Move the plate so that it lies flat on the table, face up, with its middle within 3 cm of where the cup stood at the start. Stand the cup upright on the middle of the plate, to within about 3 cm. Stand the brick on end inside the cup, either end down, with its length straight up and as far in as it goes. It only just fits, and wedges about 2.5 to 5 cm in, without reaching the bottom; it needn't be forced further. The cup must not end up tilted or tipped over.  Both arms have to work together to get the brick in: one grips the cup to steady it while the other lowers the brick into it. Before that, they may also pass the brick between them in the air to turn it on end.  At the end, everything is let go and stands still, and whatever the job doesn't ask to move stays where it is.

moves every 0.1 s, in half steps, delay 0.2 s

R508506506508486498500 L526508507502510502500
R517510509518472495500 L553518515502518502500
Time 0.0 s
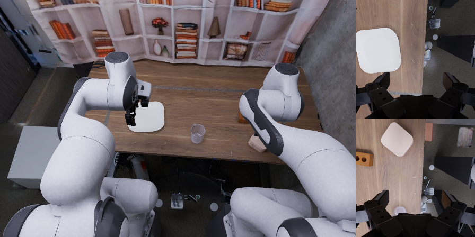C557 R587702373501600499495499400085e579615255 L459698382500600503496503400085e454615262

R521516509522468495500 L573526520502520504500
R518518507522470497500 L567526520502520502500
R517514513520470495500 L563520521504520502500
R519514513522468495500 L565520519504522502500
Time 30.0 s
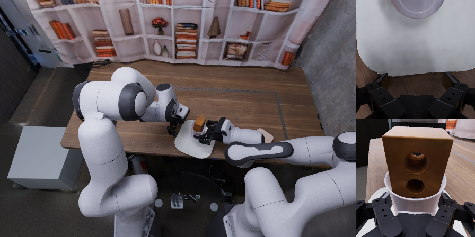C557 R529750396418541539543500590067e654675323 L507771407523597488455500411084e455625348

R498518496 L480476509
R498516498 L496476504
R498516496 L490472505
R498512496 L484476505
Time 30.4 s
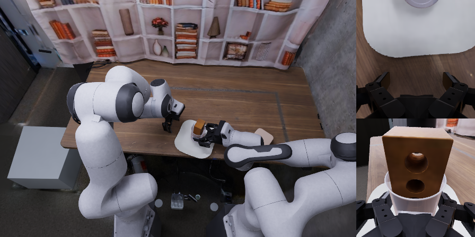C557 R529755394418541539543501590067e655678323 L501766410523597489455500411084e454622344

R500510498 L492484502
R500508500 L498490500
R498510498 L498494500
R498512500
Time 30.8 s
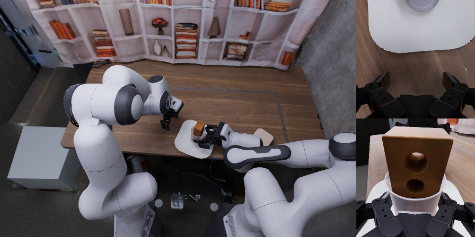C557 R529757393417541539543501590067e655680324 L499762411522597489455500411084e454620341

R500516500
R500516502
R498510500
hold
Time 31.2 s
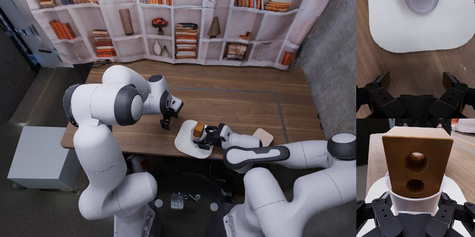C557 R529759393417541539543501590067e655682324 L499762411522597488455500411084e454620341

hold
hold
hold
R500502500500500500518
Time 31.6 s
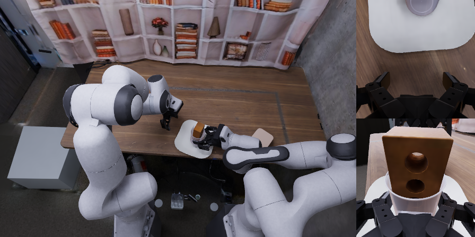C557 R529760393417540539543500590067e655683324 L499762411523597488455500411084e454620341

R500500500500500500518
R502500500500500500518
R502498500500500500512
R518490491
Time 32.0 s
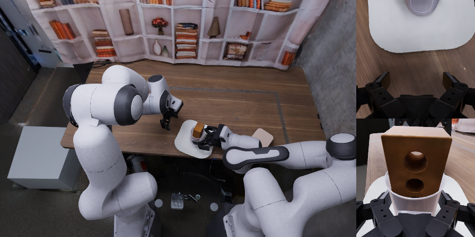C557 R529760393417540539543500590082e655683324 L499762411523597488455500411084e454620341

R531480484
R545472478
R545470476
R537476478
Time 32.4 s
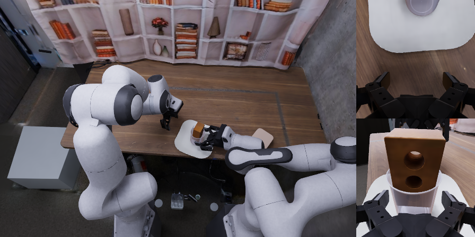C557 R533758392418541540544500590085e657682319 L499762411523597488455500411084e454620341

R527480483
R521482487
R512488493
R512490493
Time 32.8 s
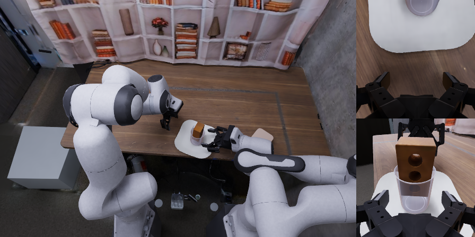C557 R540754388418540540544500590085e661680303 L499762411523597488455500411084e454620341

R510492493
R514488491
R515488489
R514488491
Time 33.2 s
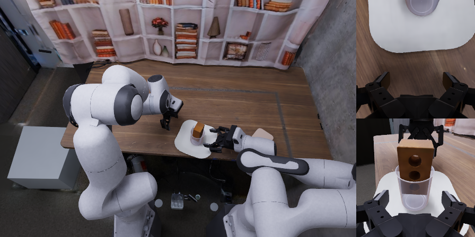C557 R542753387418540540543500590085e662680298 L499762411523597488455500411084e454620341

R512490493
R508492496
R502494496
R500496498
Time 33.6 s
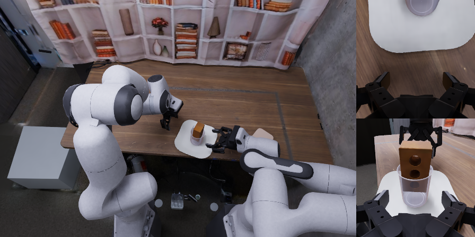C557 R545751386418541540543501590085e662680291 L499762411523597488455500411084e454620341

hold
hold
hold
hold
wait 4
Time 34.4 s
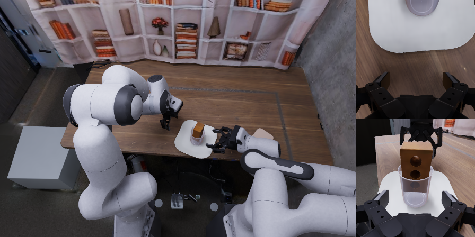C557 R545751385417540539543500590085e662680290 L499762411523597488455500411084e454620341

hold
hold
hold
hold
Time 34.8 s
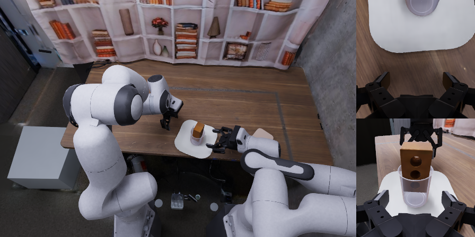C557 R545751385417540539543500590085e662680290 L499762411523597488455500411084e454620341

hold
hold
hold
hold
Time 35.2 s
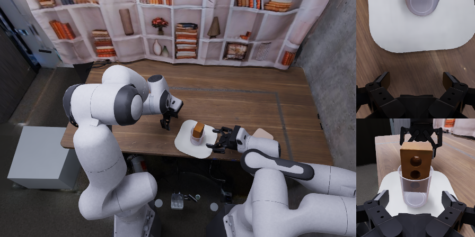C557 R545751385417540539543500590085e662680290 L499762411523597488455500411084e454620341

done
